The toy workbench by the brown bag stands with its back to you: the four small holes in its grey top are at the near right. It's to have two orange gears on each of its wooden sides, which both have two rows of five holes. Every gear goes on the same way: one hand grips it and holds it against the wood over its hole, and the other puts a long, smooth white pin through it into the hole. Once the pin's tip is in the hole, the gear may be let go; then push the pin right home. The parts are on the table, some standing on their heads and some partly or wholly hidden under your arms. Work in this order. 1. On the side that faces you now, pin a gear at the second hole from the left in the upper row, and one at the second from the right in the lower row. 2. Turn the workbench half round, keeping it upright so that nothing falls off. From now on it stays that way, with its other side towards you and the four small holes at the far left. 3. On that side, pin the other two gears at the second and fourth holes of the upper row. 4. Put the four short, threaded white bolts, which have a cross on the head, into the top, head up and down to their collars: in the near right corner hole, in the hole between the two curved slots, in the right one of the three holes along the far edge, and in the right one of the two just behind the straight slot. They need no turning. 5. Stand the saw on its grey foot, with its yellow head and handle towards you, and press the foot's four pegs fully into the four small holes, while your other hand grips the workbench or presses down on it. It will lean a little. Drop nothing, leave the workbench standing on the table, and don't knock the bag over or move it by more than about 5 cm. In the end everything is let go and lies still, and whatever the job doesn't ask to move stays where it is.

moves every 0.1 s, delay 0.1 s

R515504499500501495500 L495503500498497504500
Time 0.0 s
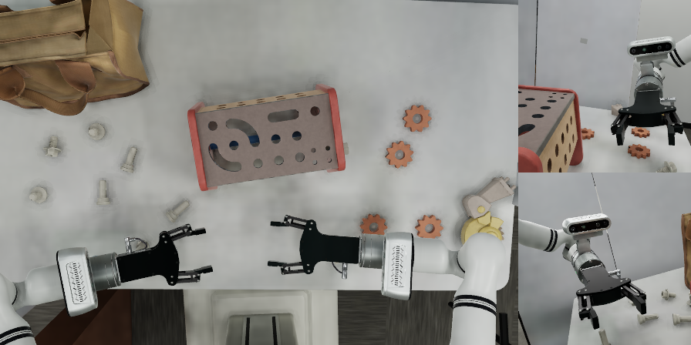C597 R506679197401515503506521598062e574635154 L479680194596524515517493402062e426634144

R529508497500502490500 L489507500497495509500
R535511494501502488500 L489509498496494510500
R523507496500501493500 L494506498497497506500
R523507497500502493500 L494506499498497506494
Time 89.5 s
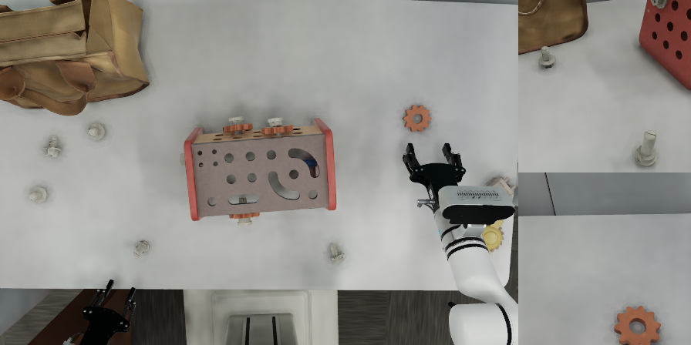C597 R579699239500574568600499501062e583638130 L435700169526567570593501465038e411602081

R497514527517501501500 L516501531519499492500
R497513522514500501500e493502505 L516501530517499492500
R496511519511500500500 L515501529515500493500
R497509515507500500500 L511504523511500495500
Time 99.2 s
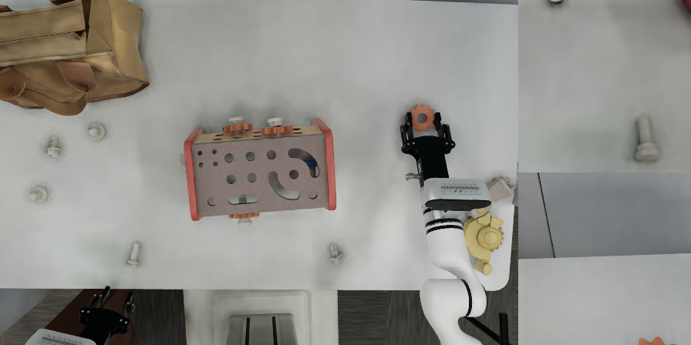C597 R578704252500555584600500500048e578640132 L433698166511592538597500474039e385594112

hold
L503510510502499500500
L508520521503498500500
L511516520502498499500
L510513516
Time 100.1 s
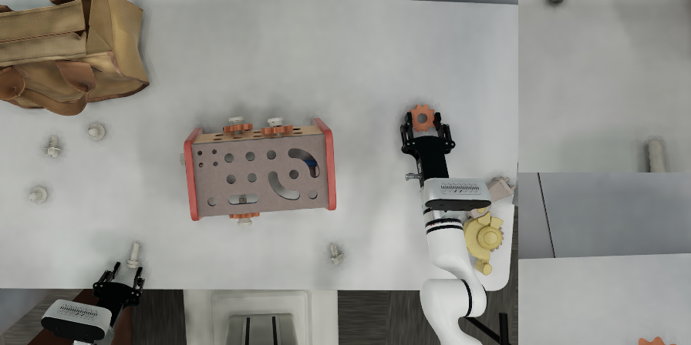C597 R578704252500555584600500500048e578640132 L436709175509591541597500477039e389605116

L503509501
L503505500500500500485
L502502500500500500485
L502500500500500499491
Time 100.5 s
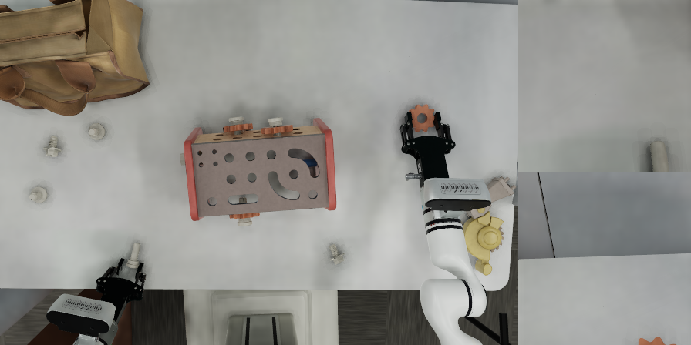C597 R578704252500555584600500500048e578640132 L436712175509591541597501477030e391608117

hold
hold
hold
L500500499500500500486
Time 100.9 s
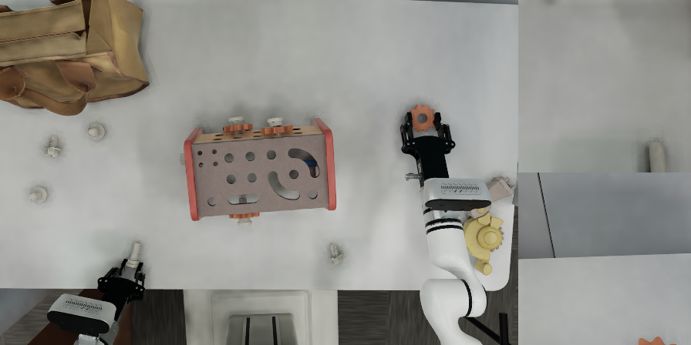C597 R578704252500555584600500500048e578640132 L437712176510590542597500477026e390608117

L500499499500500500486
L500487499500500500488
L500476500500500500488
L499484500500500501488
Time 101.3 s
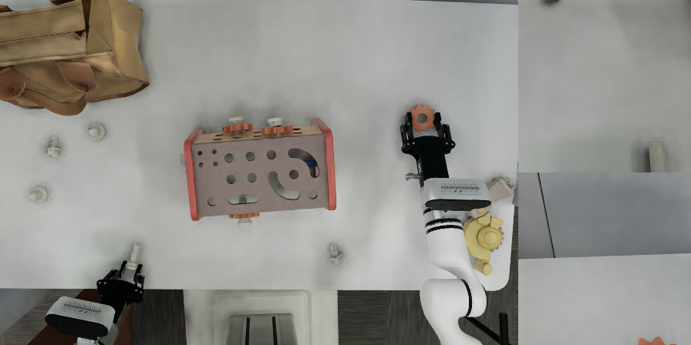C597 R578704252500555584600500500048e578640132 L437708175510590541597499477025e390606117

L497496500
hold
hold
hold
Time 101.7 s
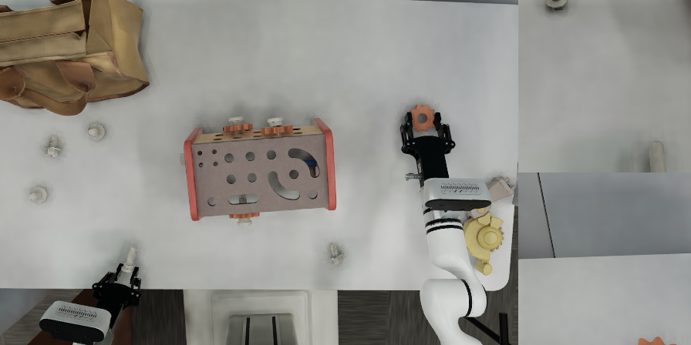C597 R578704252500555584600500500048e579640131 L436706175509591541597501478025e389605117

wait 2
R492497488504494495490 L511496502499499495490
R484494475508488491490 L521493504498497491490
R485496468508488490490 L523492507499497491490
R488494469508488489490 L523493506498497491490
R484494470508487489490 L524492505498497490490
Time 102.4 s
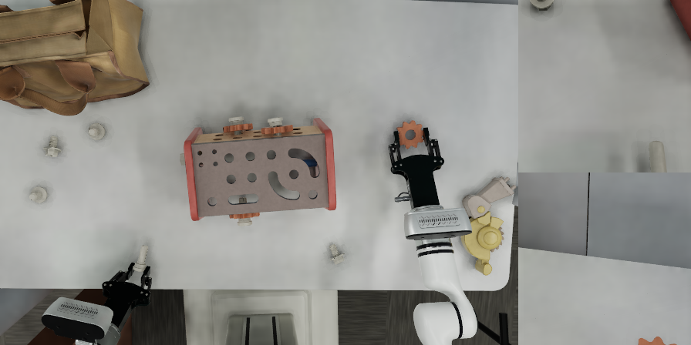C597 R571702243492546589598487516048e582638122 L444703176518590539598489481025e388604120

R486495470508487488490 L525491506499497490490
R485494470508487489490 L523492505498497490490
R483494470508487489490 L524492506498497490490
R484495469508487489490e516489488 L523493507498497491490
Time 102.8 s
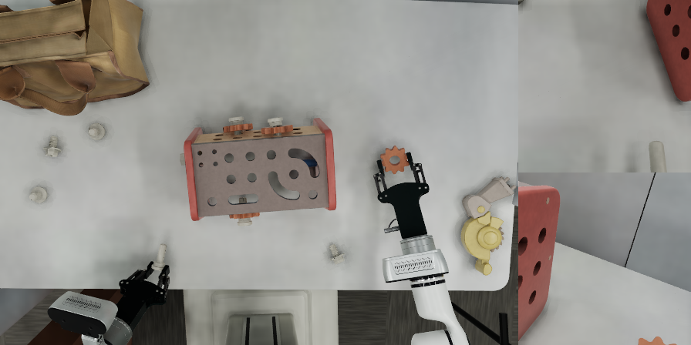C597 R563699230481537591589468532048e586635113 L454700178529588538596474486025e388605123

R483495469508487489490e518489491 L523493506498497490490
R489494471508489490490 L525492506498497490490
R484494470508487490490 L523493505498496490490
R482494470508486489490 L524493506499496490490
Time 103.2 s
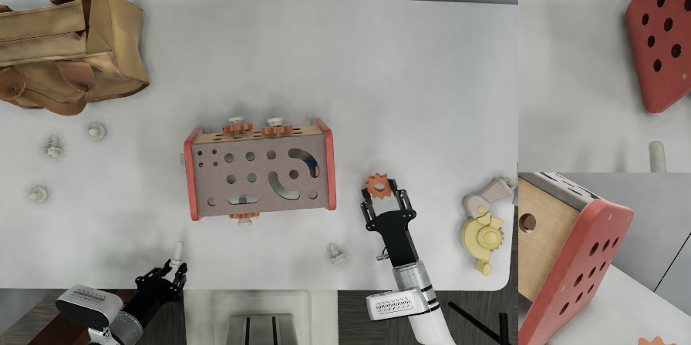C597 R555696218468529590575450543048e591632109 L464697180540584537592461491025e388606126

R483494471508487489490 L524493505498496490490
R482495475508487489490e513492501 L525492505498497490490
R481495479508486489490e516492506 L524492506498497490490
R485493487508487490490 L524493506498497490490
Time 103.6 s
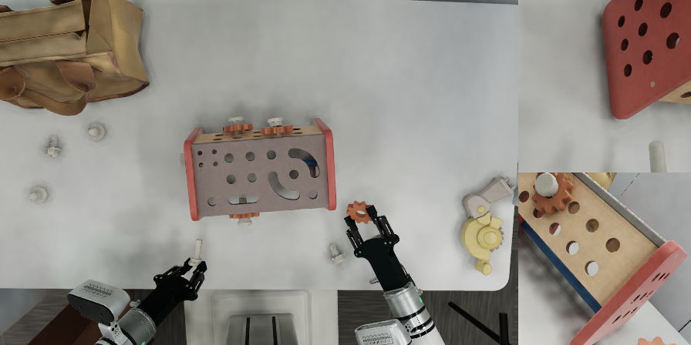C597 R547694206455525586555433549048e594629107 L474694182549579537585448497025e390608127

R482494489508487489490 L524493506498497490490
R481494494508486489490 L525492506498496490490
R480493498508486489490e516495520 L525492505498496490490
R481493500508486489490e517494523 L525492506498497490490
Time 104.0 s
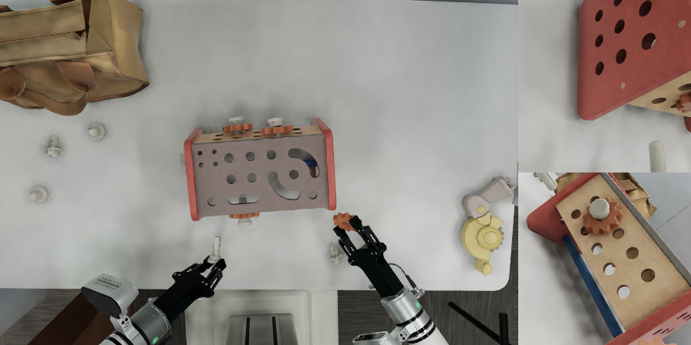C597 R539692202443524578533419549048e599627111 L483691184558572537577436503025e392611129

R484493502508487490490 L524492506498497490490
R483494501508486489490 L525492504498497490490
R479494499508486489490 L525493503497497490490
R481494500509486489490 L525492504497496490490
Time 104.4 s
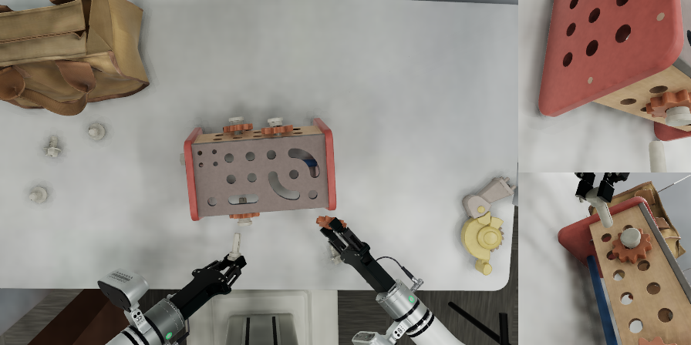C597 R532689202432524569511410543048e604625119 L493688187566565538567426508025e394615130

R481495499508486489490e514490528 L526491505498496490490
R482495500508486488490e515487531 L526492505498497489490
R484494503508487489490 L525492505498497489490e510510505
R483495501508486489490 L523493505498497491490
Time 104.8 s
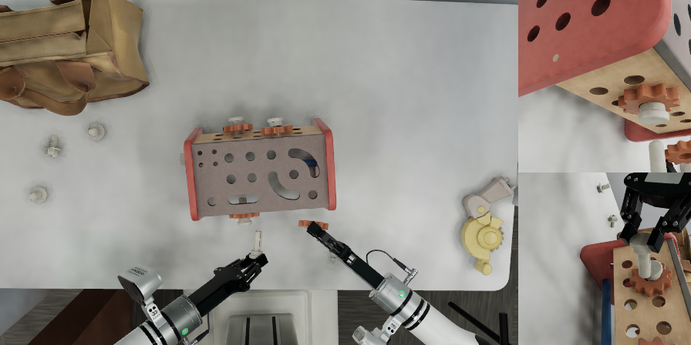C597 R524686202423529557488406531048e609621128 L503684189573556539555418514025e398620131

R482495499508486489490 L523493504499498492490
R490497501505492493490 L514496502499499495490
R491498501504494494490e504491522 L511497502499499497490
R488499501504492493490e503489526 L511499503
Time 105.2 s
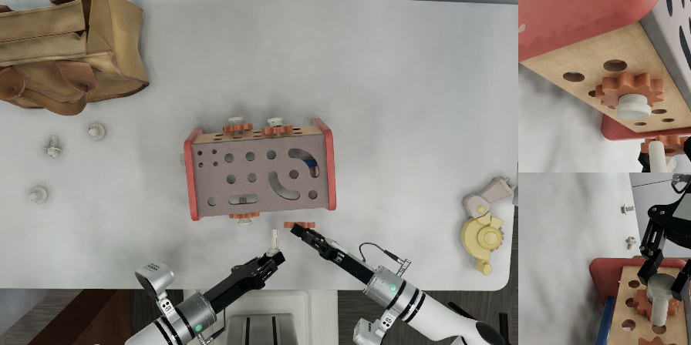C597 R517685202419534548472406518048e611618136 L510682190577550540547413516025e402623132

R490495506503494496490 L510499503499499498490
R490496504503496498490 L510499500
R489496503 L509499499
R489496503e497499513 L508498499
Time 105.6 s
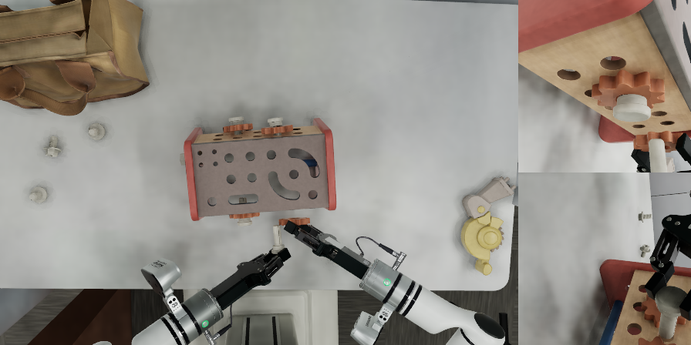C597 R515685204419538544464408513048e612615143 L512682192577549541546413518025e404625132

R491498504e497499513 L505499500
R495500506 L504500501
R495500505500499500490 L504500502
R495500504 L503501502
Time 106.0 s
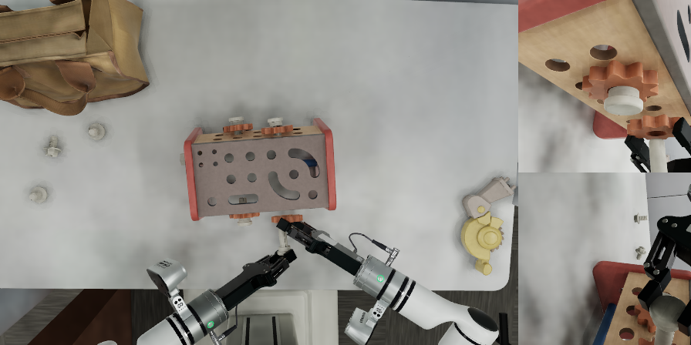C597 R512684205418537543465407512048e611615147 L515682192578548541545413518025e406626133

R496500502 L502501501
R497501500
hold
hold
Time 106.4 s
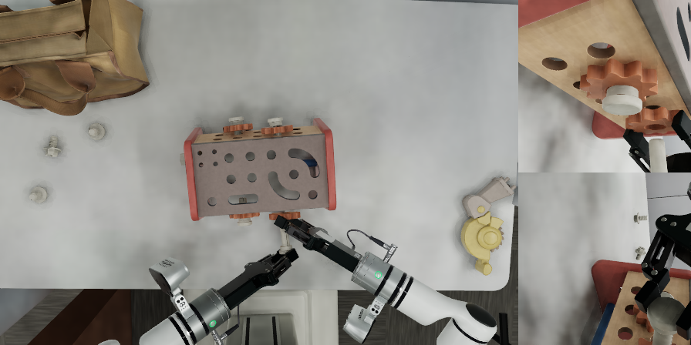C597 R512684206418537543465407512048e610615148 L515682192578548541545413518025e406626133

hold
hold
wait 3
R500500502 L499501502501501500490
R500500504501500500490 L499502503501502500490
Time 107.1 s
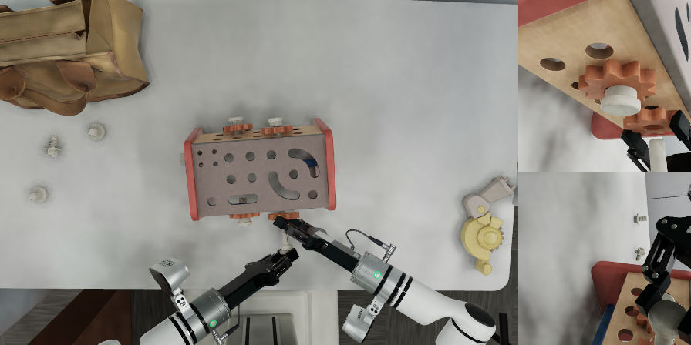C597 R511684206417537543465407512048e610615148 L515682192578548541545413517025e406626133

R499500505 L499502503500503500490
R499500505501499500490 L498502504500503500490
R499499503 L498502505
L498502505501502500490
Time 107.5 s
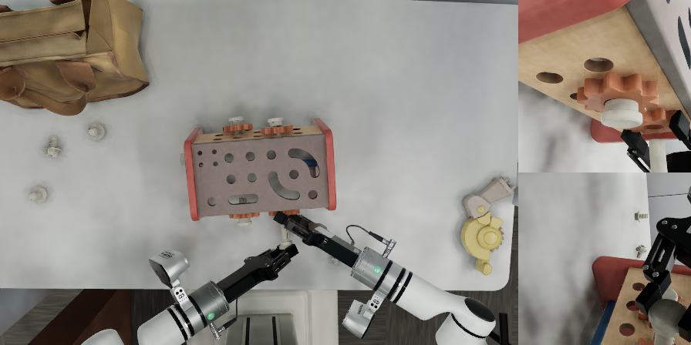C597 R511685208417537543465407511048e609616150 L515683194579548539546412515025e405624139

L499501503
L499501505
L499501505
L499502504
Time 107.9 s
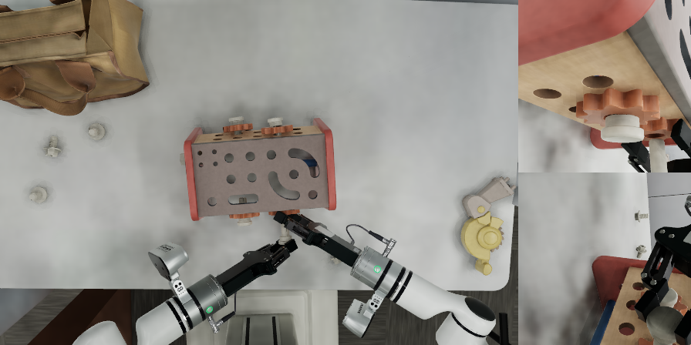C597 R511685208417537543464407511048e609615150 L515683196580547538546412514025e404623143

L499502504
L499501505
L499501505
L499501502
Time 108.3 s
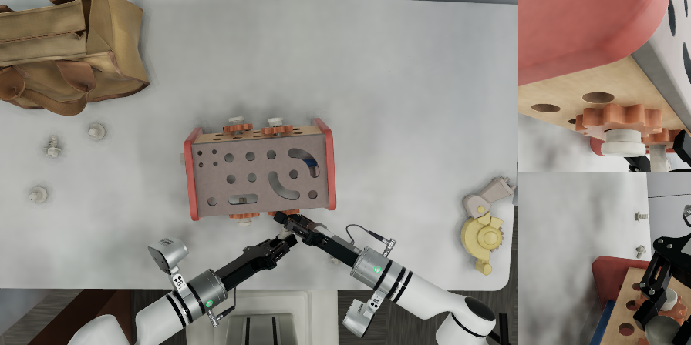C597 R511685208417537543465407511048e609615150 L515683198580547538545412514025e405622145

hold
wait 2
L499501501
L499501503
L498501503
